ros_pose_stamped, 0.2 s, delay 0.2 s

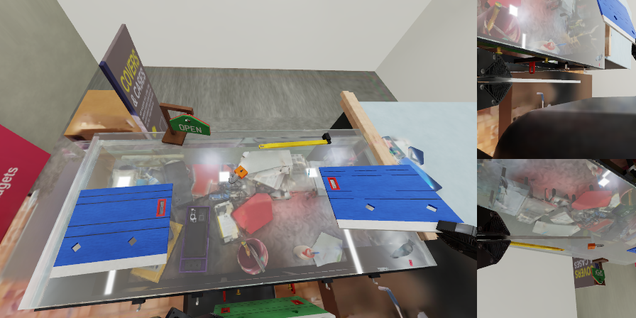R 180 -429 309, 72 57 -40, 36 19 91, 5. L 45 29 211, 0 -86 -50, -100 0 0, 5. Camera 164 26 656, 50 -10 -86, -8 -99 7
right_pose: {position: {x: 0.1805, y: -0.4290, z: 0.3089}, orientation: {x: 0.391, y: 0.740, z: 0.500, w: 0.222}}
right_gripper: {position: 0.0051}
left_pose: {position: {x: 0.0455, y: 0.0286, z: 0.2112}, orientation: {x: 0.611, y: -0.614, z: 0.354, w: 0.352}}
left_gripper: {position: 0.0051}

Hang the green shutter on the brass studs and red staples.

right_pose: {position: {x: 0.1805, y: -0.4290, z: 0.3087}, orientation: {x: 0.391, y: 0.740, z: 0.500, w: 0.222}}
right_gripper: {position: 0.0000}
left_pose: {position: {x: 0.0626, y: 0.0297, z: 0.2122}, orientation: {x: 0.615, y: -0.613, z: 0.353, w: 0.348}}
left_gripper: {position: 0.0000}
